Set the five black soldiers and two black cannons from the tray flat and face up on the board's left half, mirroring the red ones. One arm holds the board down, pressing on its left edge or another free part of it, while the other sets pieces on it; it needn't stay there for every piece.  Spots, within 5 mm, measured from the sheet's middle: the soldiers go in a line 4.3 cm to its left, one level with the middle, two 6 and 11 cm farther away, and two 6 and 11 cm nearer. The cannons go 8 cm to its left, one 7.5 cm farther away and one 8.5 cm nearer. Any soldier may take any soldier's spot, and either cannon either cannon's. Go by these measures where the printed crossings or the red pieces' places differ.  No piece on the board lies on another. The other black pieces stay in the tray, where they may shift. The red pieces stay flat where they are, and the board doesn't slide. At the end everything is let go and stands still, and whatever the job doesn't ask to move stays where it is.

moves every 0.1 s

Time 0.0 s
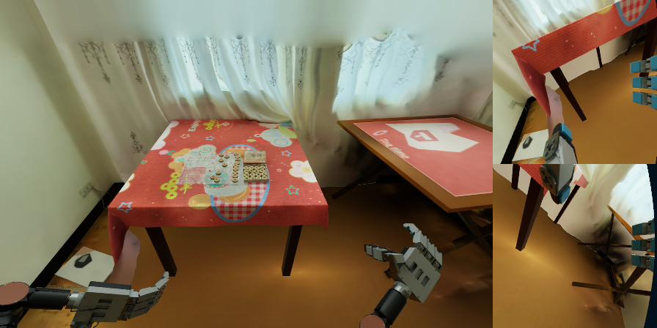C535 R625667357487573567401495486142e621634256 L389690334471537588595508529144e376640247 E500536

R500500501e502500500
R501500505499498501500e506499501
R502500511498494501500e514498500
R504498515497492501500e519497501
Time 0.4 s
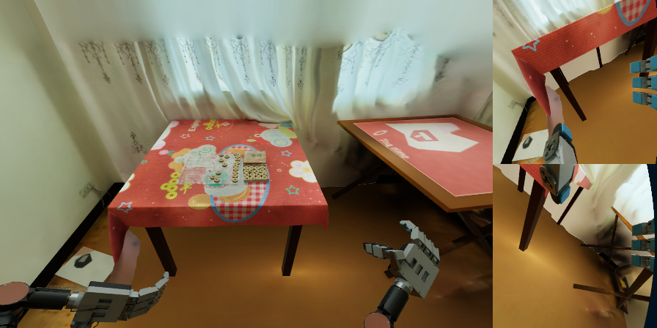C535 R625667361482575564402494480141e625633256 L389690334471537588595508529144e376640247 E500536

R504496518497491501500e523495501
R503493520497489500500e527493502
R501489520496486499500e532491501
R500484519496484499500e536488499
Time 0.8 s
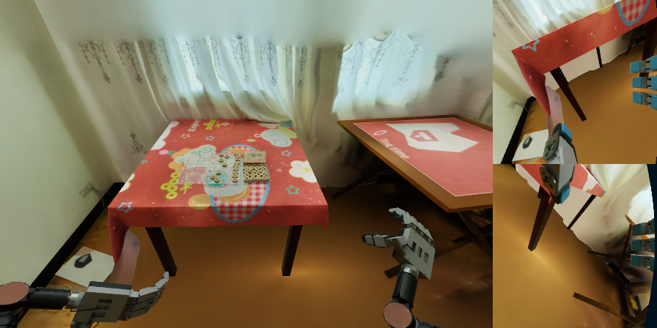C535 R625663370470578554408491461141e638630256 L389690334471537588595508529144e376640247 E500536

R498480516496483497500e537486498
R495476512496482495500e538483497
R492473506496481493500e538480496
R491471500496480491500e538477494
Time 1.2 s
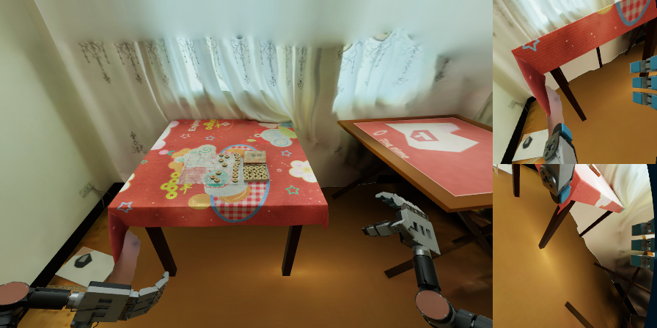C535 R621652374463585538423495436141e654622254 L389690334471537588595508529144e376640247 E500536

R490471494496480489500e537475492
R489471487496480487500e534473491
R488473481496481486500e532472489
R489476476497482484500e529472489
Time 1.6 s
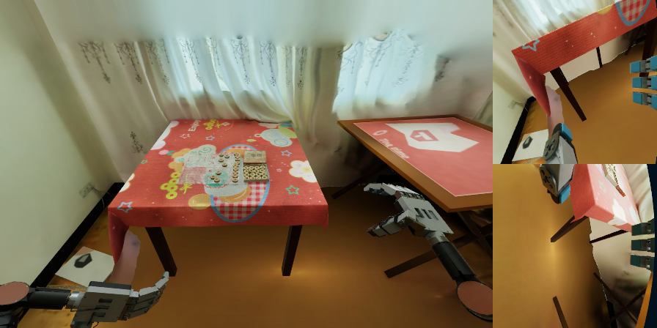C535 R615640367473594521447504415141e669610250 L389690334471537588595508529144e376640247 E500536

R491480472497482484500e526472487
R493483471497483484500e522473487
R495487471497486484500e519474488
R497491472498488485500e515477489
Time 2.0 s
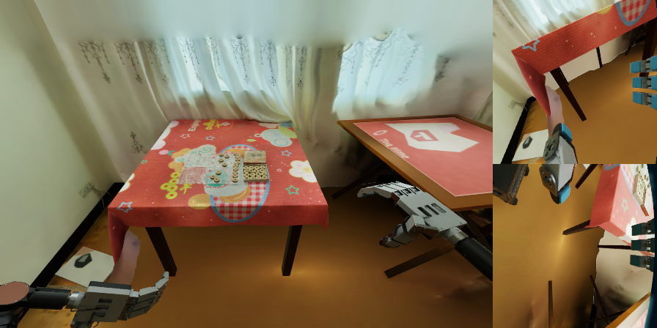C535 R611634353493599512472510405141e678598245 L389690334471537588595508529144e376640247 E500536

R498494474498489487500e512480489
R501495479498492489500e509484491
R501497485499494493500e506489493
R500499491499497496500e503493496
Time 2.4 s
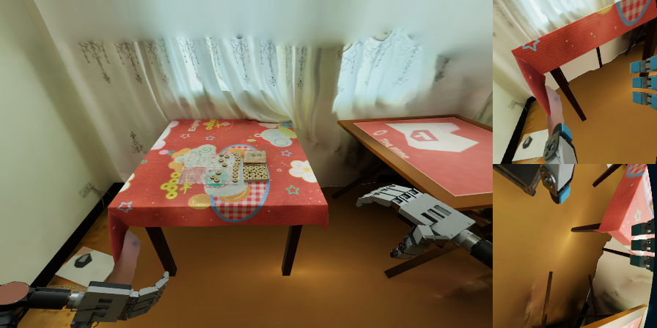C535 R610632345506599510484510402141e682592241 L389690334471537588595508529144e376640247 E500536

R502500497e501498499
hold
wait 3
L501500501e500500501
L504500504499498499500e502500503
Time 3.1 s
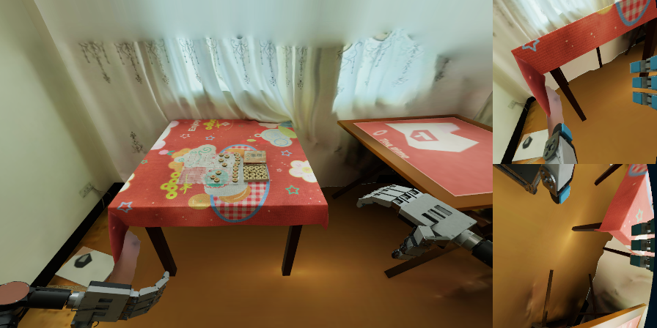C535 R611632345507599509485510402141e682592241 L389690335470538588595507529144e377640247 E500536

L508500508497497498500e503500506
L513499511496496497500e504499510
L518498514496495496500e507499512
L522497517495494496500e508498515
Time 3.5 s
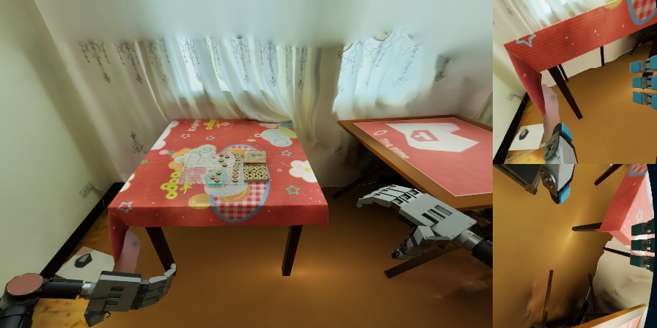C535 R611632345507599509485510402141e682592241 L396689340465545582593505536144e379639252 E500536

L526495519493493495500e509497517
L531493520493493494500e509496520
L534491521492492494500e510495521
L538488521491492494500e511493523
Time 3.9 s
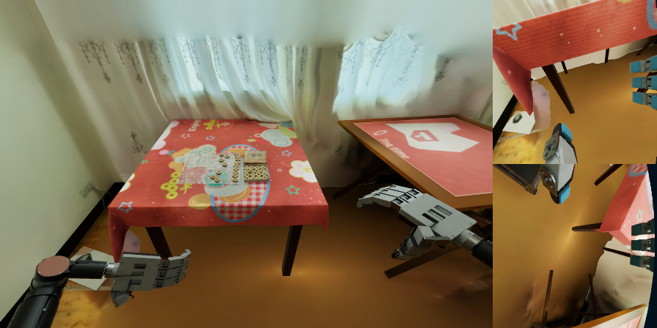C535 R611632344507599509485510402141e682592241 L410686348460559570588503548144e383637260 E500536

L542484521491493493500e512492524
L544481519490492493500e512490525
L546479517490492493500e512489524
L549476515490493493500e512487525
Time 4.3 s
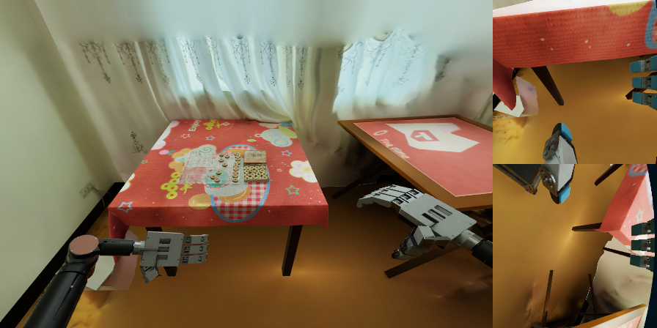C535 R611632344507599509485510402141e682592241 L430678356459575553581502559144e389632270 E500536

L550473513489493493500e512485526
L550471511489494494500e513484525
L550469508490494494500e512483524
L550468505491494494500e511483521
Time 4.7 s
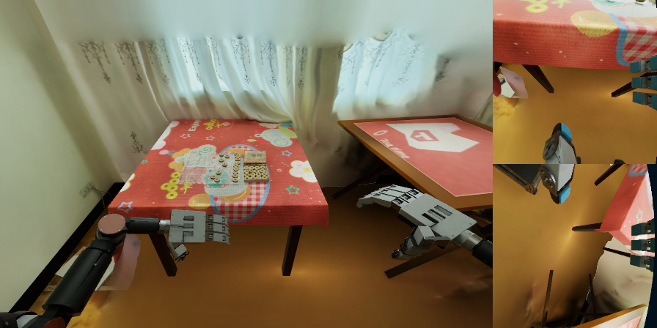C535 R611632344507599509485510402141e682592241 L452665359463587533574506567144e394625281 E500536

L548468502491494495500e511482521
L545468500491494495500e511481520
L543469499492495495500e511481519
L541470498492495496500e510480518
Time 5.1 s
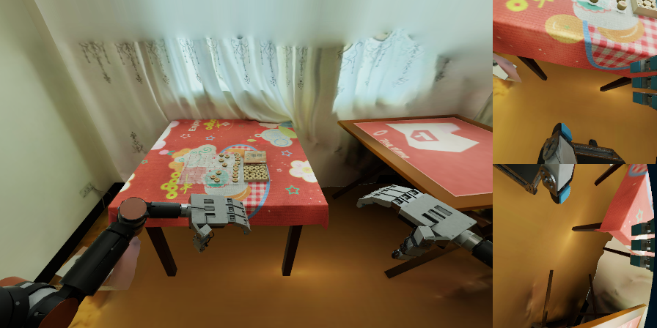C535 R611632344507599509485510402141e682592241 L472652358468593515567511573144e399617289 E500536

L538471496493495497500e509481516
L534473495494496497500e508483513
L530476495495496496500e507484512
L527479496496496497500e505486510
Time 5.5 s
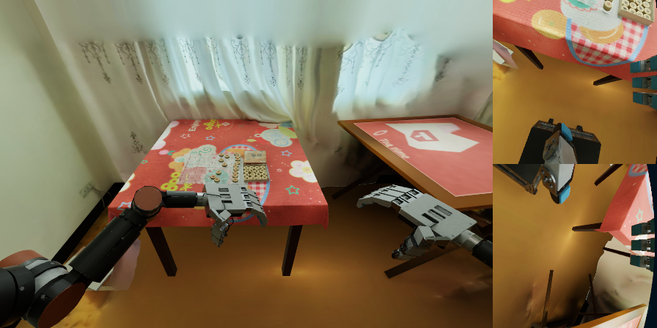C535 R611632344507599509485510402141e682592241 L485641356472596504563515576144e402611294 E500536

L523483496496497498500e506486509
L519485496497498498500e505489507
L514489497498498498500e503491505
L510492498e502494504
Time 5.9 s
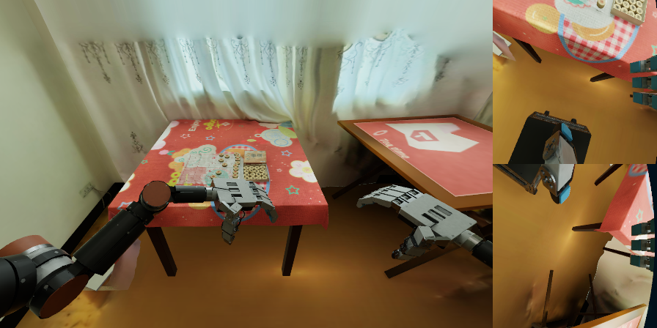C535 R611632344507599509485510402141e682592241 L494634354476597498560517578144e404606297 E500536

L506496499e502496502
L502499500e501499501
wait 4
B504503502
B508506503
